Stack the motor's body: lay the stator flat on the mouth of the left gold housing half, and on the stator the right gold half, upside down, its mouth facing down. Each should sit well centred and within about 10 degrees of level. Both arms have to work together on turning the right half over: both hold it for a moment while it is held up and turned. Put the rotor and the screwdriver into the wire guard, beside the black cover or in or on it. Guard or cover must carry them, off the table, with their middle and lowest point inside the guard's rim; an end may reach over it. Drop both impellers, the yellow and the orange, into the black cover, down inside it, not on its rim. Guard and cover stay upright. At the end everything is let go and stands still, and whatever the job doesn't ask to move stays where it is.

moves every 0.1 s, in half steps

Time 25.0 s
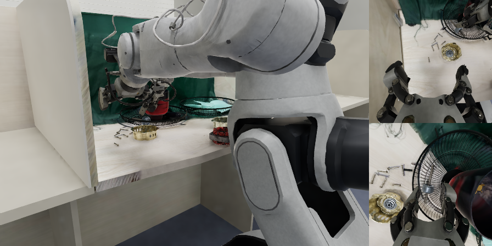C516 R457559501449582528529486595051e567511471 L454540438464559572590501545119e520493326

R513384481508512527500 L577520517496526498500
R530372472510516535500 L603528521492536499500
R544372479510518537500 L632532529492546499500
R579418515506516526515 L646536534492550497495
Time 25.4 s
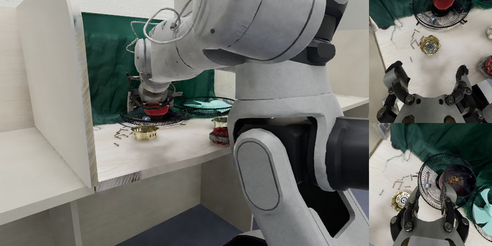C516 R464534498436566540543488589054e580516468 L476545443484563576598503518119e517490324

R609462551503516516515 L646538532490550497495
R627488577501518512520 L644536534490550497494
R623486574499516512513 L644534536492550497500
R625488578499516510519 L640532535492548499500
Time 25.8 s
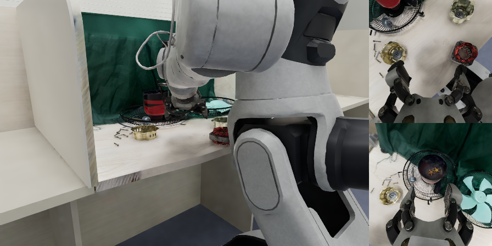C516 R488530512435559547554493584078e601519468 L506553449512568572598502482113e511495327

R625488578501516510513 L638532533492548499500
R625492580501518508519 L610522529494538498500
R625496578499518508513 L581516523496526498500
R623500580500516506519 L569514519496524500500
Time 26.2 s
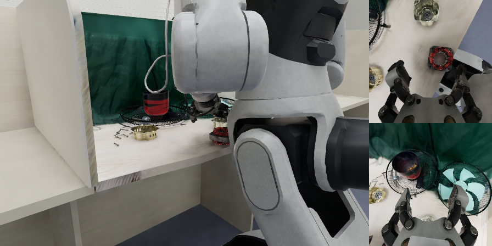C516 R512528528436555554563497577101e621517466 L527558454530572563590500457113e509502335

R623508582500516504513 L571516517496524500500
R605518573496514500515 L541508513500514500500
R588526564494512498509 L514502505
R553526544494508496506
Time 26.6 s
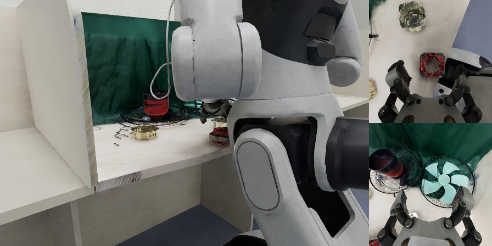C516 R531531541440556558569500572118e633513464 L533559456535572560587500450113e509505339

R530530528492506493500
R509518511496502496500
R504504506
hold
